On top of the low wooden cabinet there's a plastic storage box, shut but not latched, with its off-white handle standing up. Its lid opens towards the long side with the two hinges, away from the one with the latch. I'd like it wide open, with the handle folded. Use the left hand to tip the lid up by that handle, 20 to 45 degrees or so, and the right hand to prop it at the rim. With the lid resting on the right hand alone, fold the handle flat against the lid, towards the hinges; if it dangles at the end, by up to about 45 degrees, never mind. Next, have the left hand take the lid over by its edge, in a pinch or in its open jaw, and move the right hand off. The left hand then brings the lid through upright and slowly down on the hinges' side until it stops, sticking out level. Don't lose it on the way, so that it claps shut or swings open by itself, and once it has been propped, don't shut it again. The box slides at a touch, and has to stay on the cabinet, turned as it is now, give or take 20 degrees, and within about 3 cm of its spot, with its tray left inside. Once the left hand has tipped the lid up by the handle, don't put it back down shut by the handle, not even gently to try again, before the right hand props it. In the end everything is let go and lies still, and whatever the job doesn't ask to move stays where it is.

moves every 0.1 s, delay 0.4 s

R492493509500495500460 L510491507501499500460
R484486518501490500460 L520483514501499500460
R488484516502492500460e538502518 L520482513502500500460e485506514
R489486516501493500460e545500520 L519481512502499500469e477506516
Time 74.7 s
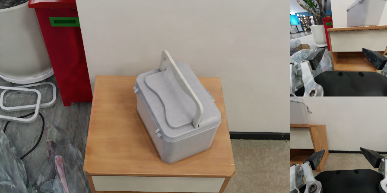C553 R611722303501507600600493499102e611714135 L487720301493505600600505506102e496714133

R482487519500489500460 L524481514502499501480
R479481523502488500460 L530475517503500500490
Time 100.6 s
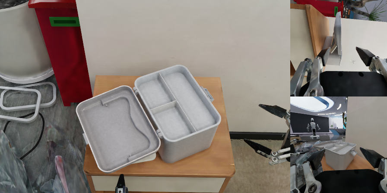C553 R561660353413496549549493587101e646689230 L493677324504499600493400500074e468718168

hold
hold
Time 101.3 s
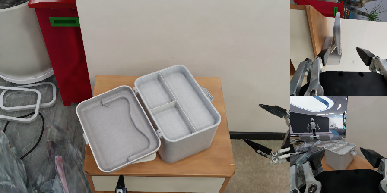C553 R561660353413496549549493587101e646689230 L493677324503499600493400500074e468718168

hold
hold
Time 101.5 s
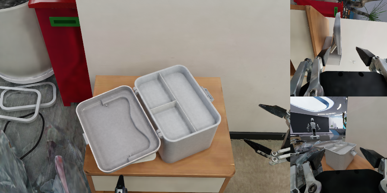C553 R561660353413496549549493587101e646689230 L493677324503499600493400500074e468718168

hold
hold
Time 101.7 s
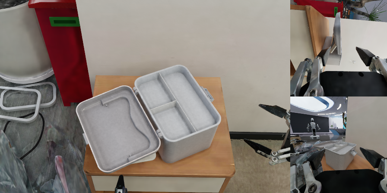C553 R561660353413496549549493587101e646689230 L493677324503499600493400500074e468718168

hold
hold
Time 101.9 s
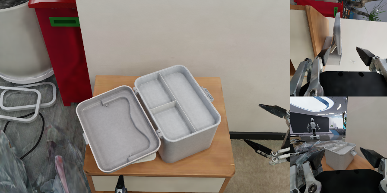C553 R561660353413496549549493587101e646689230 L493677324503499600493400500074e468718168

hold
hold
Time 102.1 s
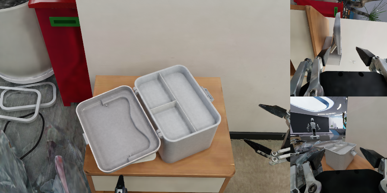C553 R561660353413496549549493587101e646689230 L493677324503499600493400500074e468718168

done
